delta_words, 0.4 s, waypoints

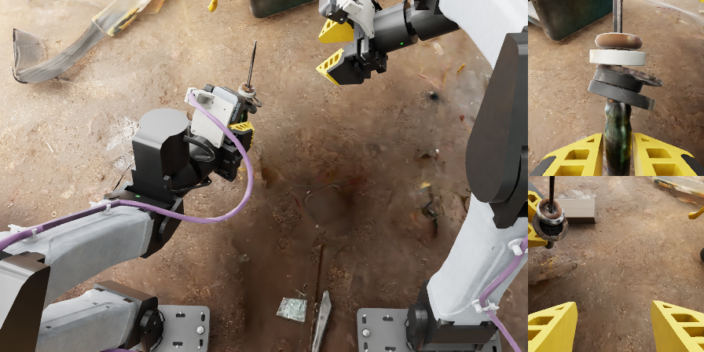R 63 524 404, -82 57 11, 11 -3 99, 50. L -75 583 317, 50 44 75, 84 -4 -54, 17. Camera 683, -6 93 36, 100 6 0

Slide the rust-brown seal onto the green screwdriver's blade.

R right 1 up 4 near 6 tipnear 2 tipleft 2 open 1 L left 16 down 10 away 2 tipnear 15 ccw 28 tipleft 6 close 17
